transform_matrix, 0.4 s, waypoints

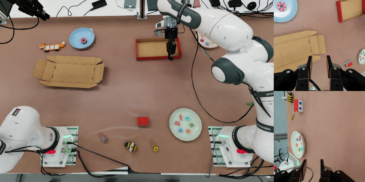R 467 -170 172, -74 -6 -67, 66 4 -75, 31. L 560 482 413, 0 -49 -87, -21 -85 48, 30. Camera -12 26 938, 33 2 -94, -1 -100 -2
right matrix: -0.073 0.665 -0.744 0.467 0.997 0.044 -0.058 -0.170 -0.006 -0.746 -0.666 0.172; gripper: 0.031
left matrix: 0.977 -0.212 -0.004 0.560 -0.187 -0.851 -0.490 0.482 0.100 0.480 -0.872 0.413; gripper: 0.030

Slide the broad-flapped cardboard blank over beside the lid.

right matrix: -0.072 0.665 -0.743 0.467 0.997 0.043 -0.058 -0.169 -0.007 -0.745 -0.666 0.171; gripper: 0.032
left matrix: 0.890 0.456 0.015 0.571 0.371 -0.703 -0.607 0.548 -0.267 0.545 -0.795 0.377
